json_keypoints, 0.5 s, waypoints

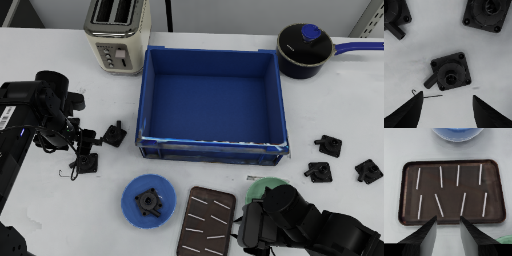R 141 -64 83, 12 59 -80, 97 -22 -2, 25. L 316 323 92, 3 2 -100, -17 -99 -2, 48. Camera 41 32 776, 44 1 -90, 3 -100 0
{"right": {"points": [126.3, -134.8, 178.9, 118.8, -58.5, 83.9, 163.1, -68.7, 83.1]}, "left": {"points": [311.9, 321.0, 212.2, 310.2, 289.3, 91.6, 321.5, 356.5, 93.0]}}

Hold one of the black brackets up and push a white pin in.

{"right": {"points": [130.3, -92.0, 135.3, 125.5, -14.6, 42.2, 159.4, -20.1, 42.2]}, "left": {"points": [314.5, 320.5, 206.0, 308.3, 293.2, 85.7, 319.7, 350.1, 86.3]}}
